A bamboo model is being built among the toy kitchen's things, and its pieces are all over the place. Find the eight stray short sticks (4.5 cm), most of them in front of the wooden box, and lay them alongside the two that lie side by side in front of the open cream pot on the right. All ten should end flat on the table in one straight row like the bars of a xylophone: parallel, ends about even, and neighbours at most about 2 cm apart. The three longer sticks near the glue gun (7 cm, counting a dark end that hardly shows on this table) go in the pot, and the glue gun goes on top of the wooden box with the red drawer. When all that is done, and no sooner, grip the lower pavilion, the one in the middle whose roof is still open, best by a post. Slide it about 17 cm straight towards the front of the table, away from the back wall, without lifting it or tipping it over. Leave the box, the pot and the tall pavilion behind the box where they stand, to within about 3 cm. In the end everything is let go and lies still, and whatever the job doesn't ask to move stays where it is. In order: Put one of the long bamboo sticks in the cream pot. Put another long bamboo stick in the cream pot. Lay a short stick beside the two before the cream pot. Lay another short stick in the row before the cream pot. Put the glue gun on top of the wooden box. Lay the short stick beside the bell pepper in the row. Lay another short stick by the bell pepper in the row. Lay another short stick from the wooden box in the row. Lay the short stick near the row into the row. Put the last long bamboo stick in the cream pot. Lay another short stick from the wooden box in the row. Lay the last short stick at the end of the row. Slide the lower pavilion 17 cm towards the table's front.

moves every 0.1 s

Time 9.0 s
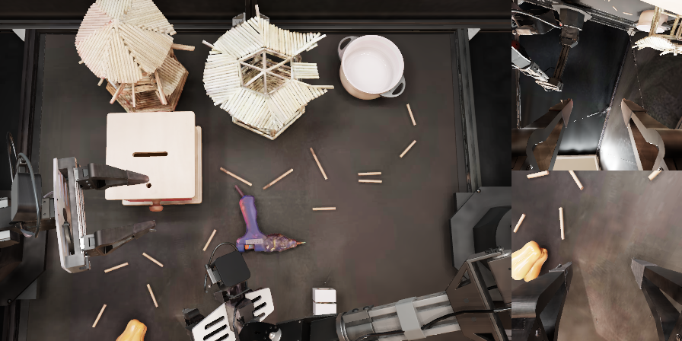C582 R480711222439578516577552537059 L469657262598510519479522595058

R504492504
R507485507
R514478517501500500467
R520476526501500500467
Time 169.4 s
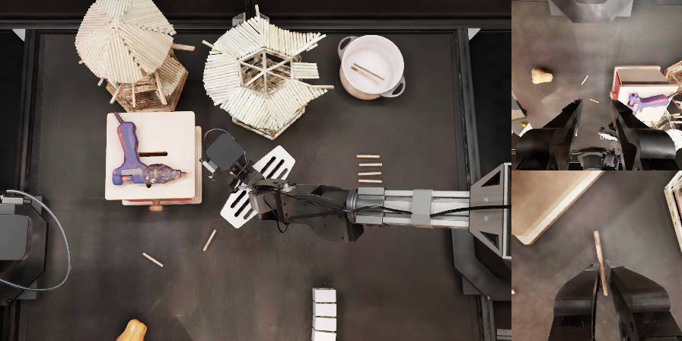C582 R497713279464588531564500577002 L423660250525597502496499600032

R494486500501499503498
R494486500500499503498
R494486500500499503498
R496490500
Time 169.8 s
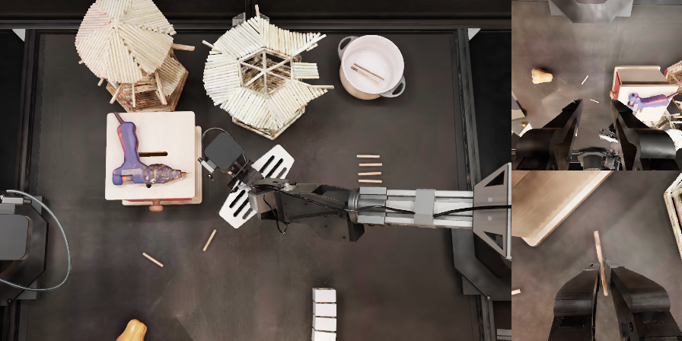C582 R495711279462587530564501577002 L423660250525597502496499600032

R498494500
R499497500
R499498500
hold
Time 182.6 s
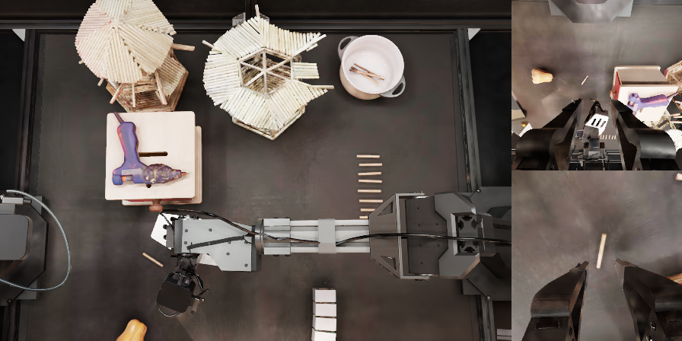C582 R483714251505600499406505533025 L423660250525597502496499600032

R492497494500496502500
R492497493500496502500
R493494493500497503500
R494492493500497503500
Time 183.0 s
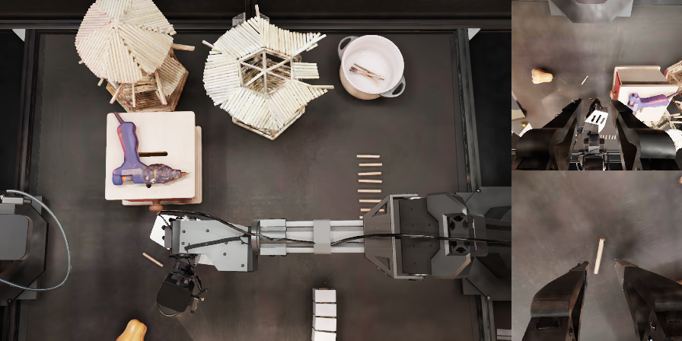C582 R482716250505600499405505531025 L423660250525597502496499600032

R495490493500497503500
R496490493500497502500
R496490494500498502500
R496490494500498502500
R496491495500498502500
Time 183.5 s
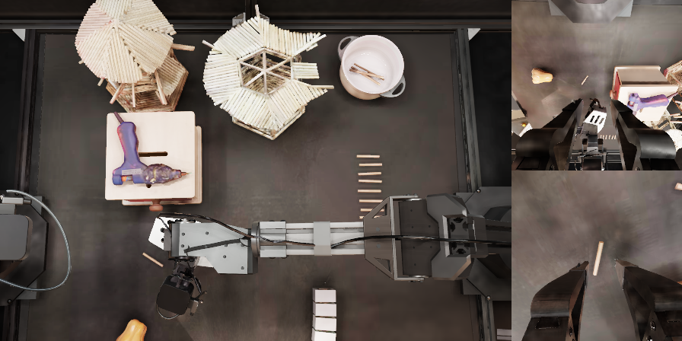C582 R481715249504600499405504530025 L423660250525597502496499600032

R497492496
R498494499
R498495500
R499495500
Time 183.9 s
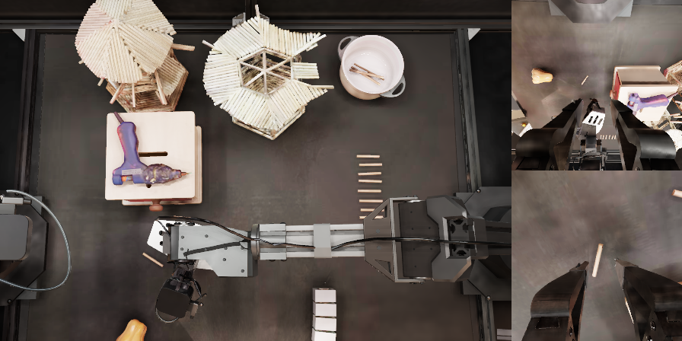C582 R481714249504600499404504529025 L423660250525597502496499600032

R499496500
R499496500
R499498500
hold
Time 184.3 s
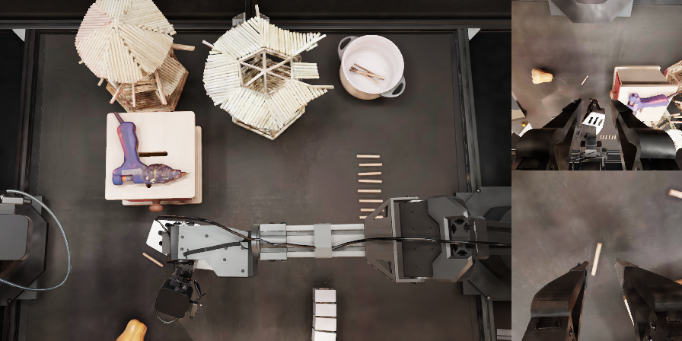C582 R481714249503600499404503529025 L423660250525597502496499600032

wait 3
R500503500
R501506500
R501508500
R502511500
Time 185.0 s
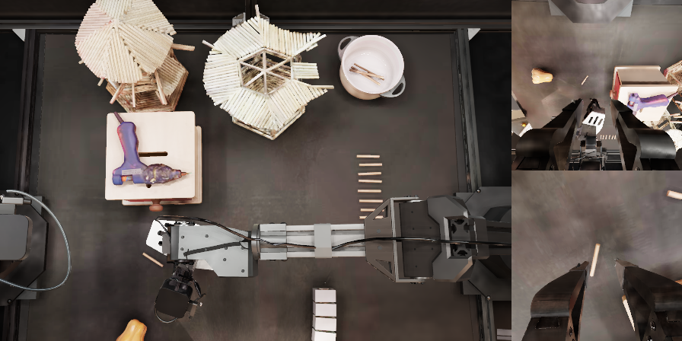C582 R480714249502600499404502529025 L423660250525597502496499600032

R503512500
R504513500
R504513500
R504512500
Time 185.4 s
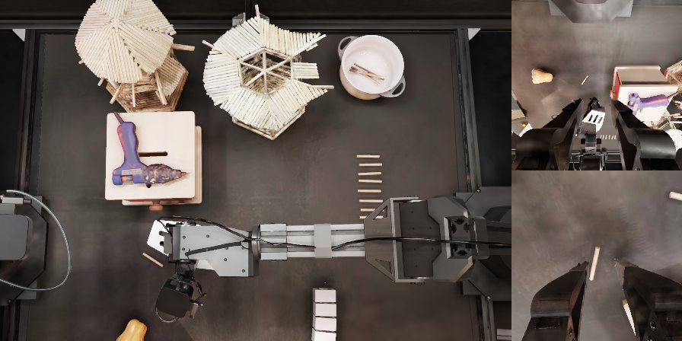C582 R480716249501600499404502529025 L423660250525597502496499600032

R504512500
R504513500
R504512500
R504512500
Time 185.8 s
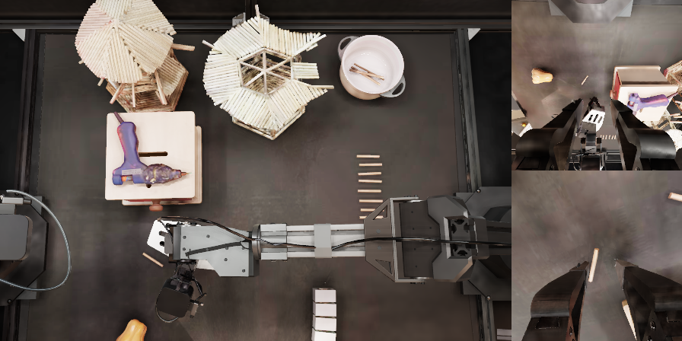C582 R480716249501600499404501529025 L423660250525597502496499600032

R505512500
R505512500
R505512500
R505511500
R504510500
R503508500
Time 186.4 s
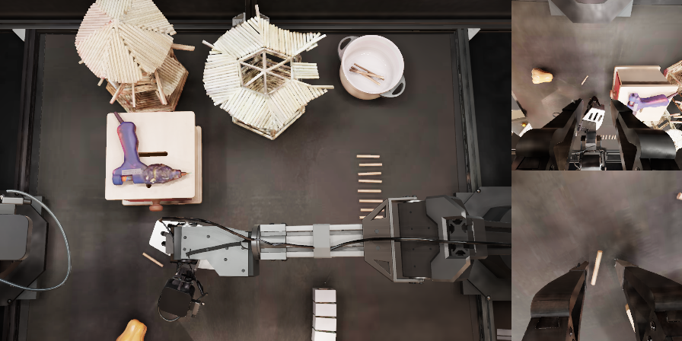C582 R481718249502600499404503529025 L423660250525597502496499600032

R502505500
R500500500
hold
hold
hold
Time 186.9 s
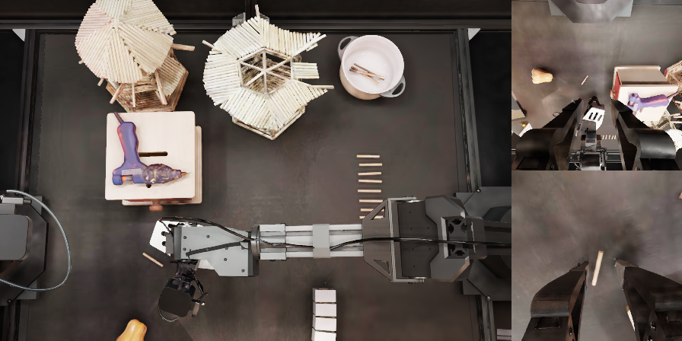C582 R481718249503600499404503529025 L423660250525597502496499600032

hold
R499500500500500501474
R500500500500500501474
R500500500500500501486
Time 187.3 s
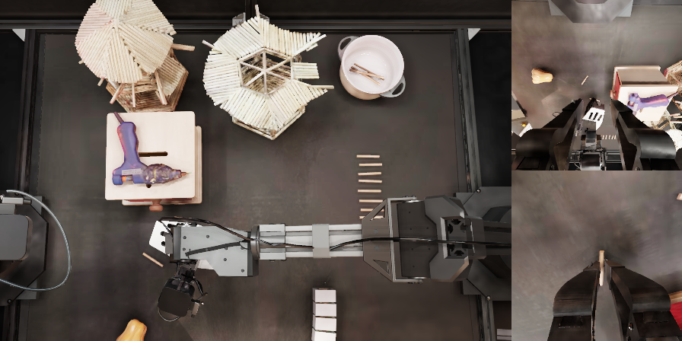C582 R481718248502600499404503529003 L423660250525597502496499600032

hold
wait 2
R501495500
R501490500
R501478500
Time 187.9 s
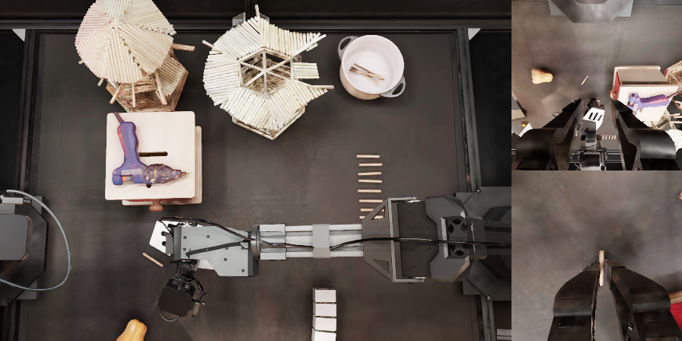C582 R481718249503600499404504529003 L423660250525597502496499600032

R500467500
R497470500
R496475500
R496483500
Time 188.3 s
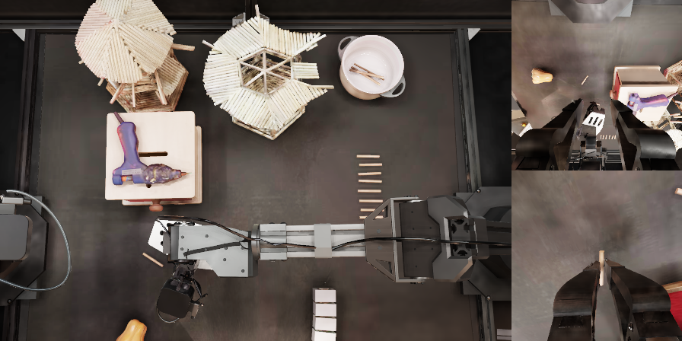C582 R482714249505600499405505529003 L423660250525597502496499600032

R496485500
R496485500
R496485500
R497488500
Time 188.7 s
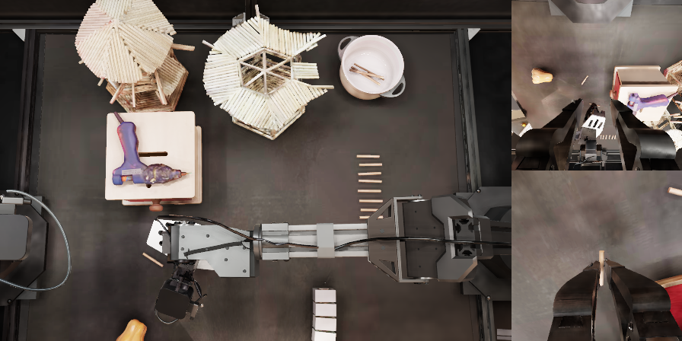C582 R481711249503600499404503529003 L423660250525597502496499600032

R498493500
R499497500
hold
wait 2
R511495501500502500498
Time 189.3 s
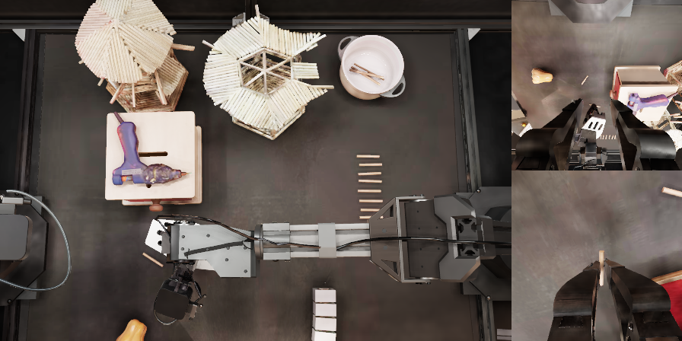C582 R481709249502600499404502529003 L423660250525597502496499600032

R522491502500504499498
R534493503500509499498
R541498504500513499498
R542502505500515499498
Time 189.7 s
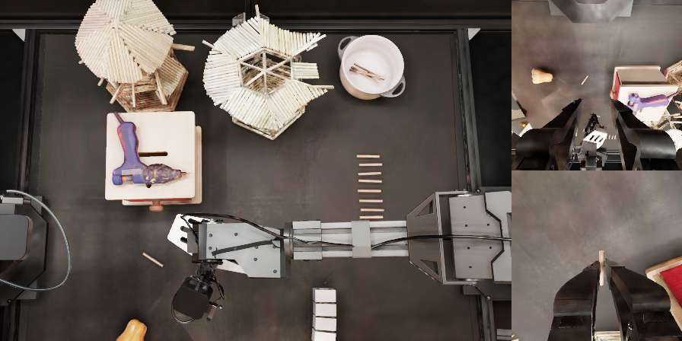C582 R492705249501600499408501539003 L423660250525597502496499600032

R543504507500515498498
R544506507500515498498
R546507508500516498498
R532508508500511498498
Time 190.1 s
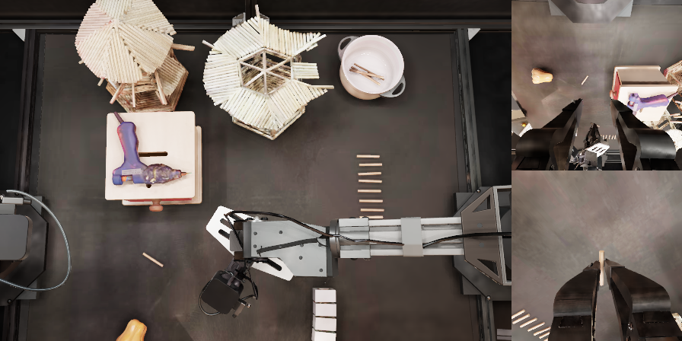C582 R505704250500600499415501553003 L423660250525597502496499600032

R532509508500511498498
R539510508500513497498
R545510509500515498498
R532509508500511498498
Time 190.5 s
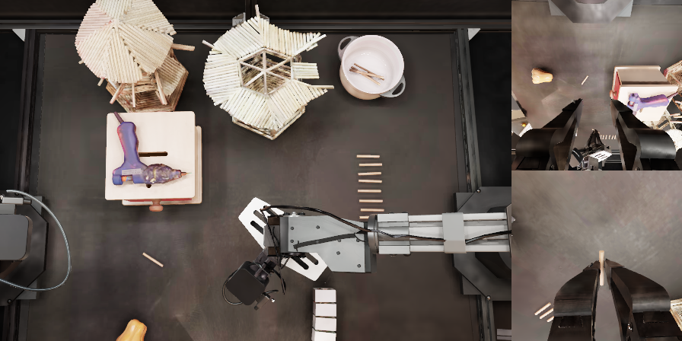C582 R517703251499600498423501564003 L423660250525597502496499600032

R533511508500511497498
R539512508500513496498
R545511509500516497498
R533511508500511497498
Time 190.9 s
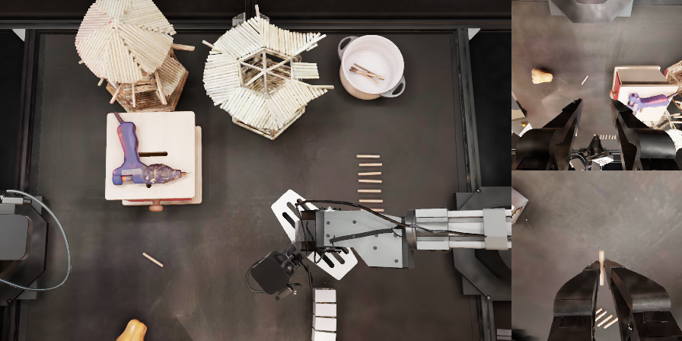C582 R528703253499600498433501574003 L423660250525597502496499600032

R534512507500511497498
R540514507500514496498
R545514508500516496498
R547515508500518496498
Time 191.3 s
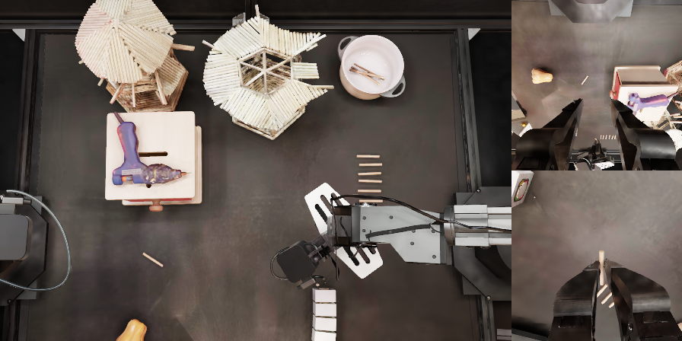C582 R540703254499600498445501584003 L423660250525597502496499600032

R547515508500520497498
R535514506500515496498
R531516505500516496498
R532517505499519496498
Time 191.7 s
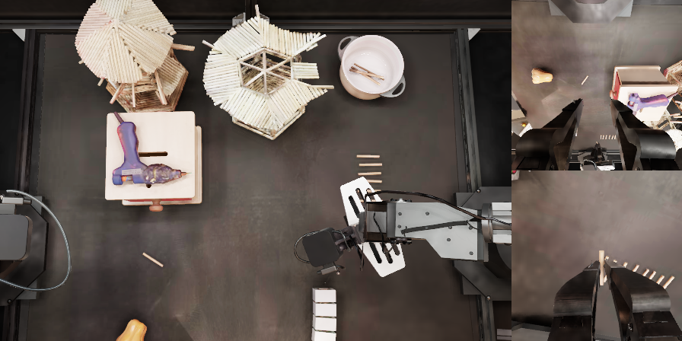C582 R550705255497600499463500593003 L423660250525597502496499600032

R526516505499514496498
R520518505499515495498
R518522503499519495498
R515525503500521495498
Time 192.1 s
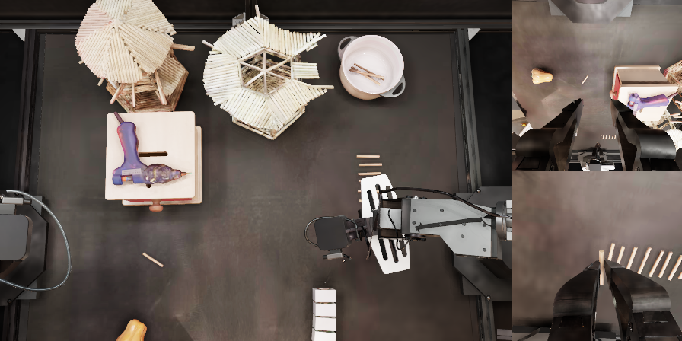C582 R555707256497600498482501598003 L423660250525597502496499600032

R511526503500520496498
R510522503500513495498
R509521502499507495498
R510521502499504494498
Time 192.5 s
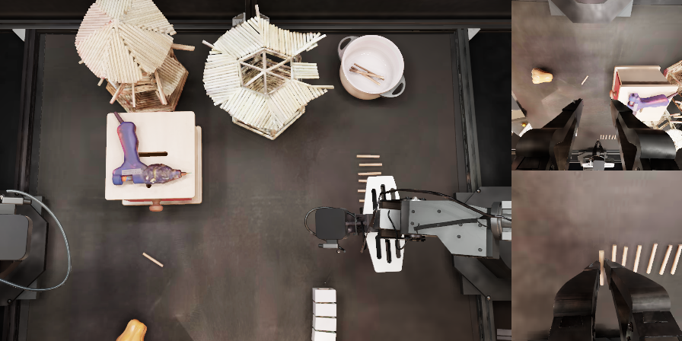C582 R555710256496600499495501600003 L423660250525597502496499600032

R510522502499504494498
R510522502500503494498
R510522502500503495498
R511522502500502495498
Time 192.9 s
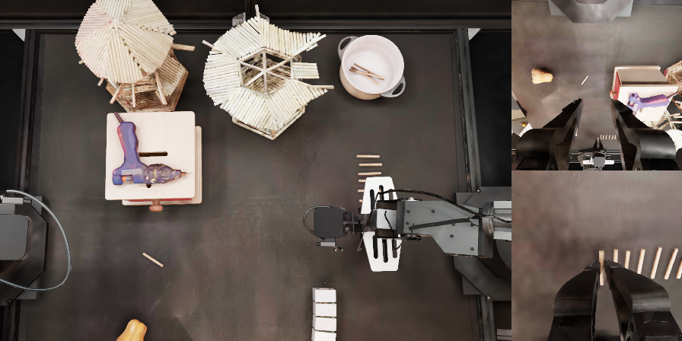C582 R555713256496600499498501600003 L423660250525597502496499600032

R511519502500502495498
R511516502500501494498
R511515502500501494498
R510514502499502494498
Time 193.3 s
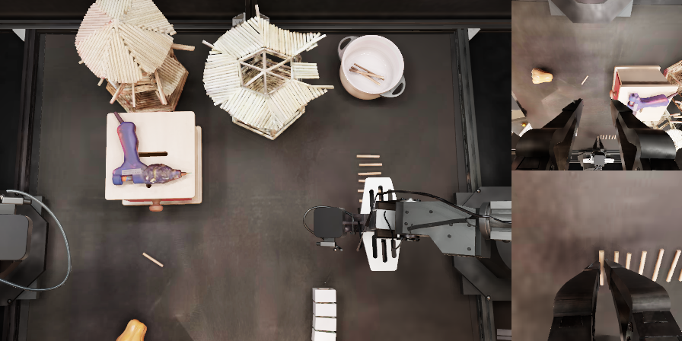C582 R555714256496600499498501600003 L423660250525597502496499600032

R510513502499502495498
R510513502500501495498
R508510502500501496498
R505506501
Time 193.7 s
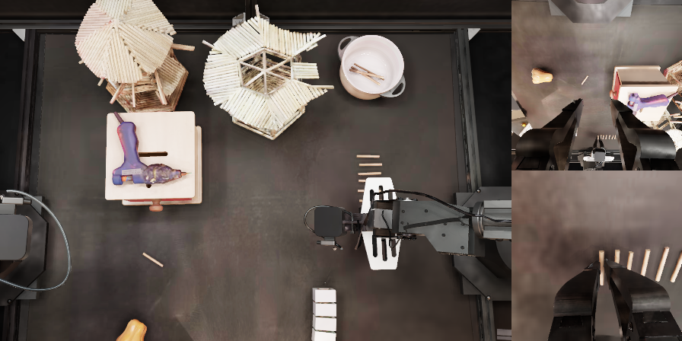C582 R557717257500600499498501600003 L423660250525597502496499600032

R503503501
hold
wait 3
R500500500500500500514
R500500500500500500506
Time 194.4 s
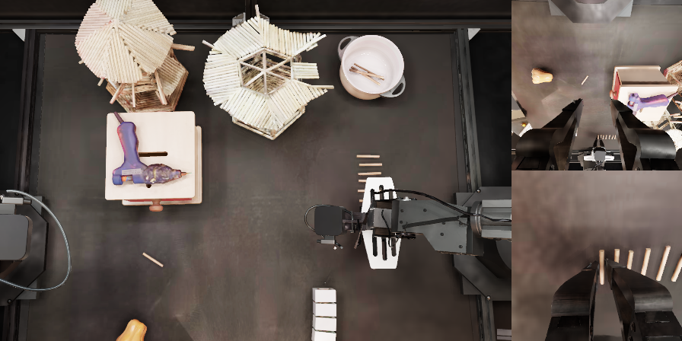C582 R558718257501600499499501600008 L423660250525597502496499600032

hold
hold
hold
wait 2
R500490500
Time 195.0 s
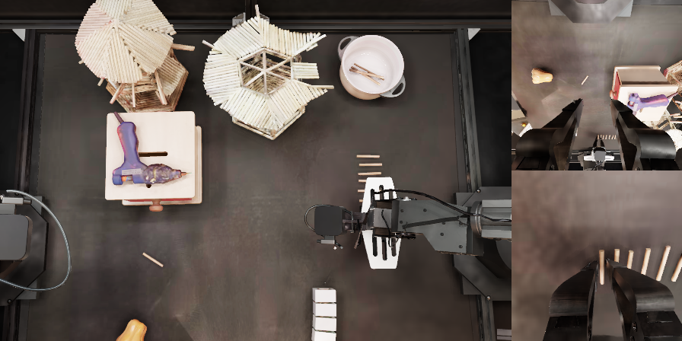C582 R558717257501600499499501600007 L423660250525597502496499600032

R500481500
R488472498
R473467497500501503500
R461474495500501504519
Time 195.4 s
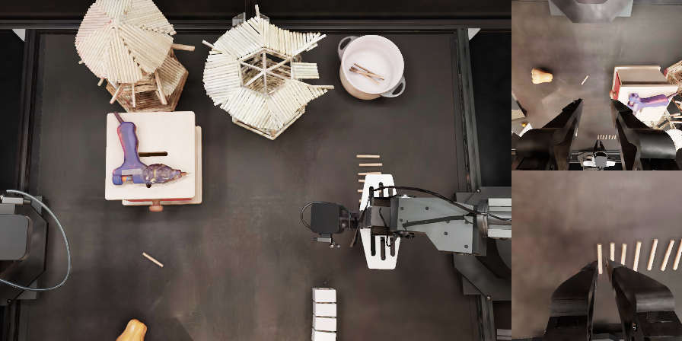C582 R554710257502600499501501600010 L423660250525597502496499600032

R456483492500501504519
R453490490500501504512
R468493492
R467494492500501504500
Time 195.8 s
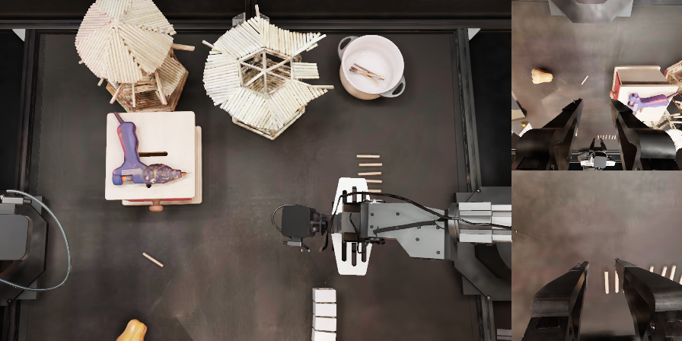C582 R542708255499600499504501600025 L423660250525597502496499600032

R462494492500502504500
R454493491500502506500
R467494492500501504500
R467493492501502505500
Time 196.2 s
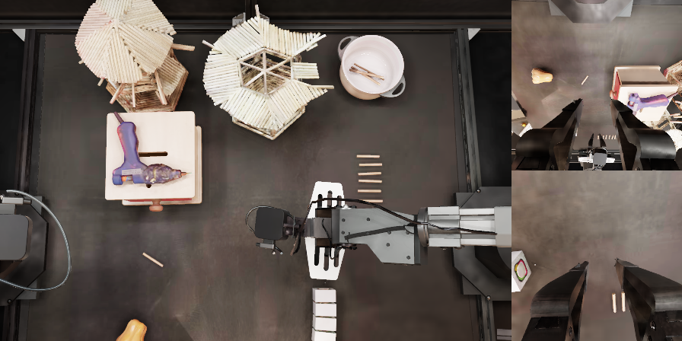C582 R531708253496600499508501600025 L423660250525597502496499600032

R461493491501503506500
R454492490501503508500
R466493492501501506500
R465492492501503507500
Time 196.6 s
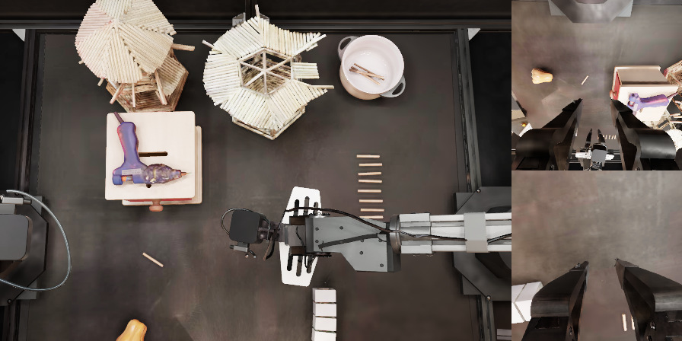C582 R520708251491600500513501599025 L423660250525597502496499600032

R460492491501504508500
R453491489501505509500
R466491490501502507500
R465491490501502507500
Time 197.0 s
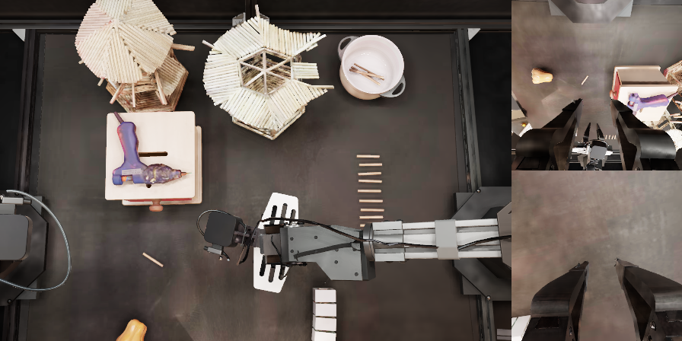C582 R509708249486599502520501598025 L423660250525597502496499600032

R459490490501504508500
R453490489502505510500
R466490491502503508500
R465489490502502508500
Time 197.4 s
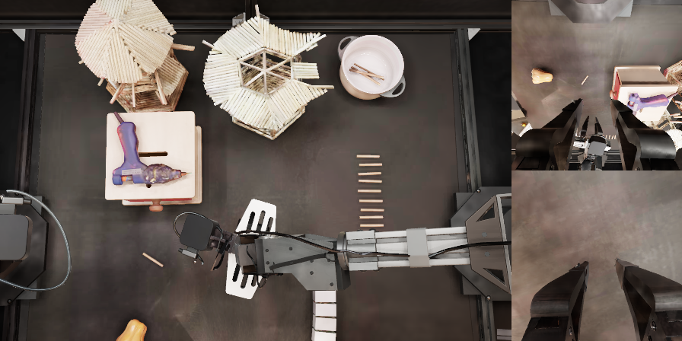C582 R498709248480598505527500596025 L423660250525597502496499600032

R459489490502503508500
R453489489502505509500
R467488490502503507500
R466489490502503508500
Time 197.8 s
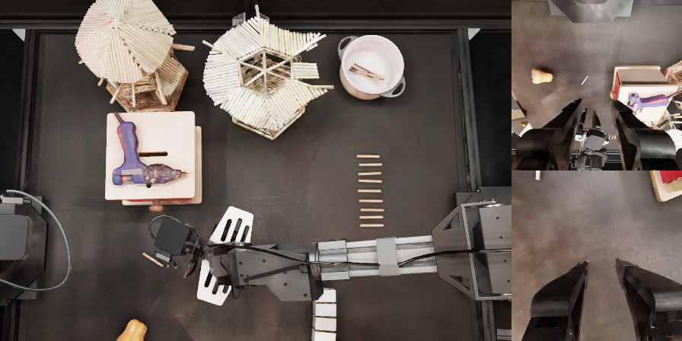C582 R486710246475596509533500594025 L423660250525597502496499600032

R460488490503505510500
R461488489503504509500
R462488489503505510500
R461488488504506511500
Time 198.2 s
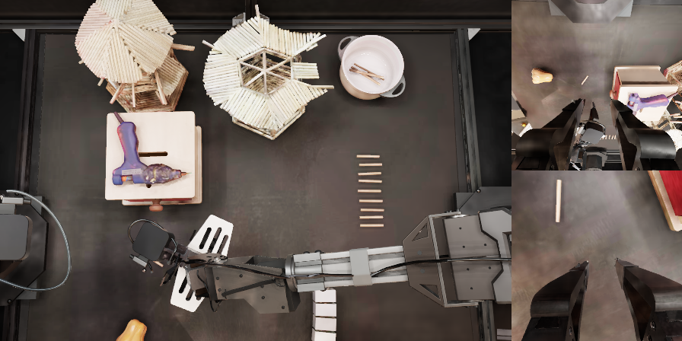C582 R475711244469594515541499591025 L423660250525597502496499600032

R464488490504507511500
R467488489504506511500
R471487490504504510500
R475487491504503508500
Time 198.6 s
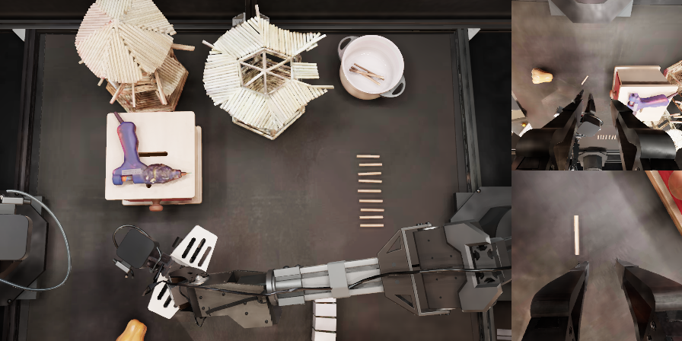C582 R466713243463590522550499587025 L423660250525597502496499600032

R482485492502502507500
R485485492502501506500
R485486492501500506500
R484486491501500505500
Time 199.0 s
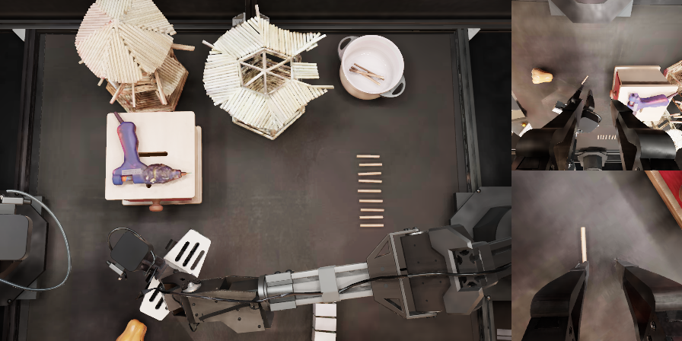C582 R463715242462589525552499585025 L423660250525597502496499600032

R487484491501499505500
R489485492501499504500
R489486492500499504500
R488488492500499504500
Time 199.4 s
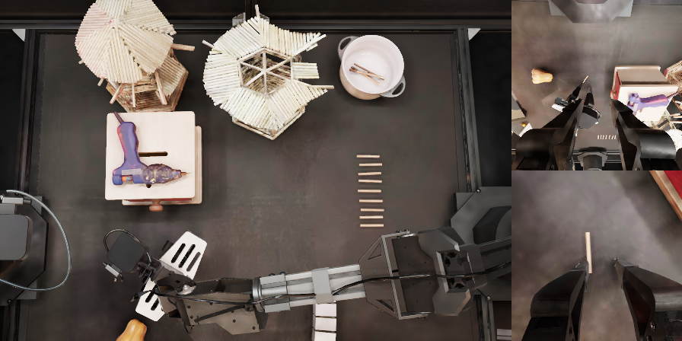C582 R461716242462589526553498585025 L423660250525597502496499600032

R489488492500499505500
R491485492500499505500
R492482492500498505500
R492481492500498504500
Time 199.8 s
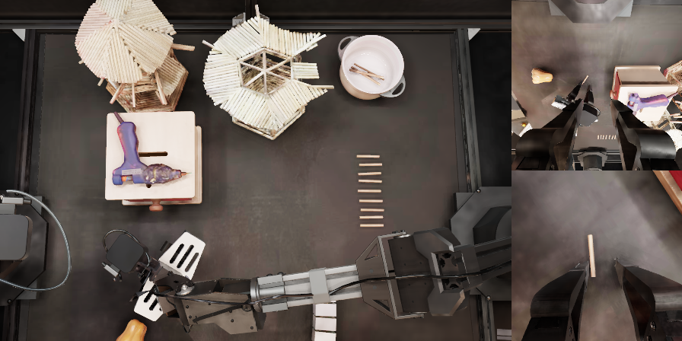C582 R460717242461588526553499585025 L423660250525597502496499600032

R493482492500498504500
R493482493500498504500
R494484493500498503500
R495484496500499503500
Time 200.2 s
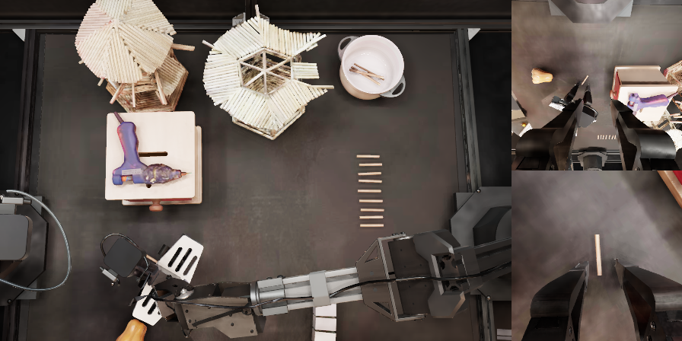C582 R459716240460588525552499585025 L423660250525597502496499600032

R497488499
R498490500
R499493501
R500497501
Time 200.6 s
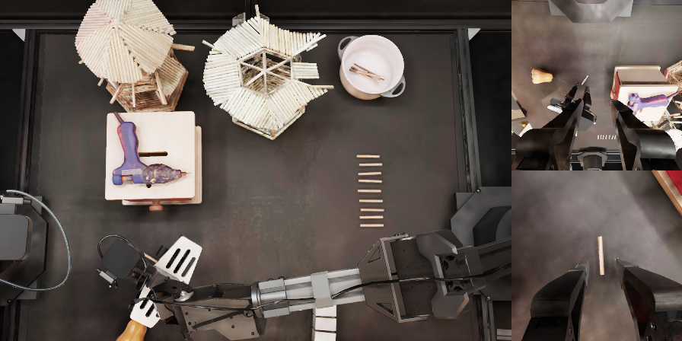C582 R458714240458587525552500585025 L423660250525597502496499600032

R500498501
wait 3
R500504501
R499507502
R498506502
R498509502
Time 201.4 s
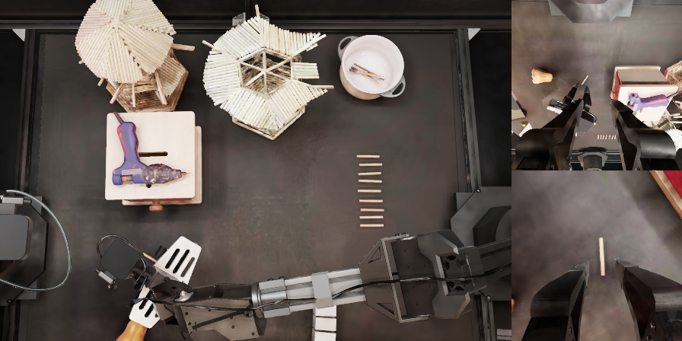C582 R458713240457587525552501585025 L423660250525597502496499600032

R498512503
R498513503
R499516504
R499519505
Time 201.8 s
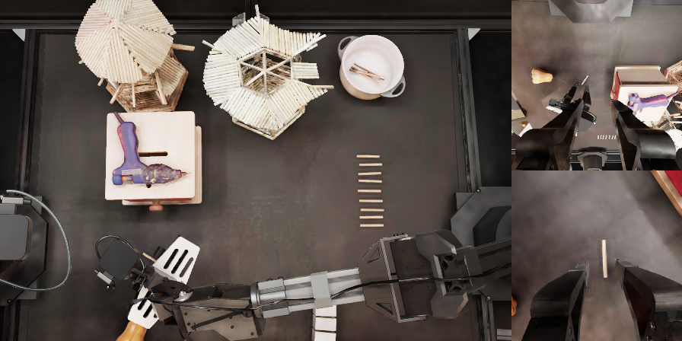C582 R457713240457587525552501586025 L423660250525597502496499600032

R499517505
R499516504
R500516505
R501517505
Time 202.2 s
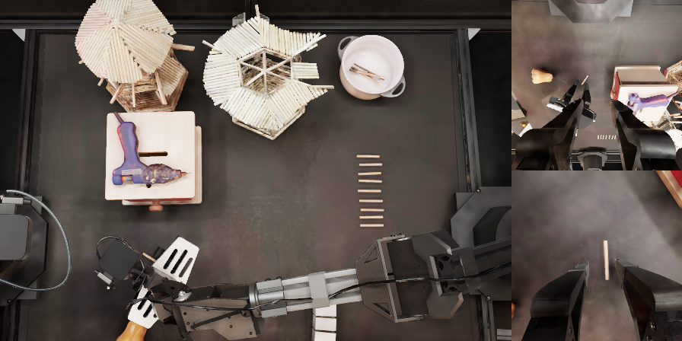C582 R457715239456587525551501586025 L423660250525597502496499600032

R501517505
R502517505
R502517505
R502515505
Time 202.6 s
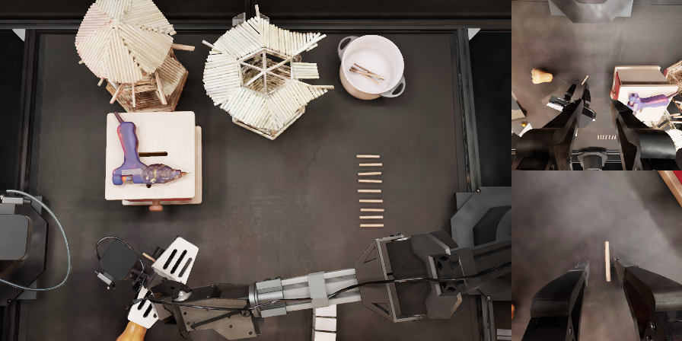C582 R456715239456586525551501586025 L423660250525597502496499600032

R503515505
R503514505
R503514505
R502512504
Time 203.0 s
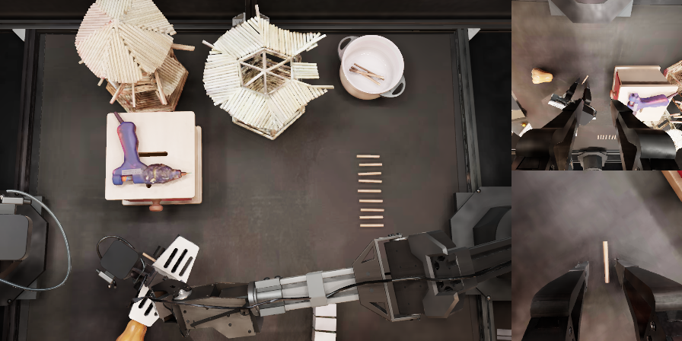C582 R457717240457587525551501586025 L423660250525597502496499600032

R501508503
R500500500500500500500
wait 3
R500502500
R500503500
R500503500500500500474
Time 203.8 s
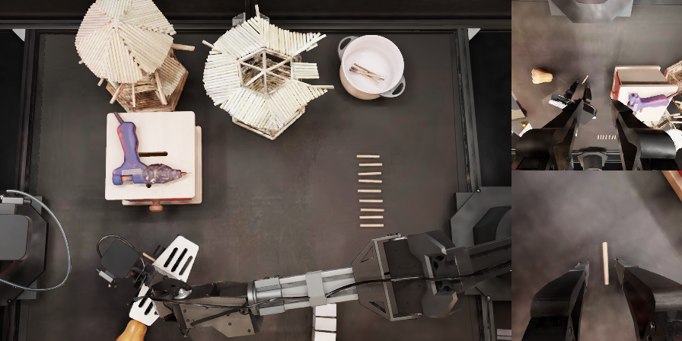C582 R456717240457587525551501586020 L423660250525597502496499600032

R500502500500500500474
R501502500500500500486
R501503500
R501502500
